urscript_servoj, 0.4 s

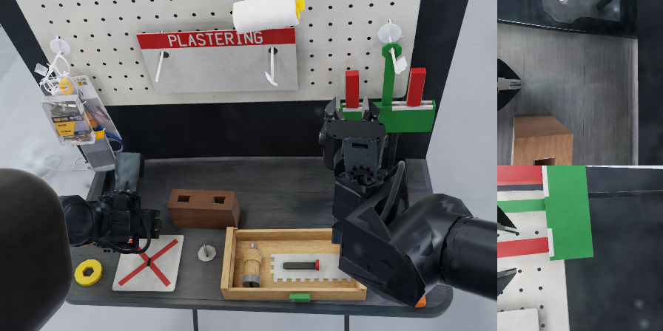R joints -58 -60 93 -109 103 20 51, 573 -246 330, 98 -2 -22, 4 100 7, 35. L joints -42 21 -63 -56 81 31 37, 558 145 24, 50 0 -87, 0 -100 0, 0. Camera 9 -202 883, 63 14 -76, 8 -99 -12
servoj([-1.0080, -1.0535, 1.6149, -1.9071, 1.7952, 0.3464, 0.8957]) # right
rq_move(171) # right
servoj([-0.7282, 0.3611, -1.1081, -0.9820, 1.4127, 0.5484, 0.6400]) # left
rq_move(255) # left

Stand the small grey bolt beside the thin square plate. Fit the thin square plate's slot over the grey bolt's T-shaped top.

servoj([-1.0035, -1.0727, 1.6192, -1.9402, 1.8053, 0.3505, 0.9124]) # right
rq_move(168) # right
servoj([-0.7263, 0.3543, -1.1114, -0.9657, 1.4048, 0.5364, 0.6270]) # left
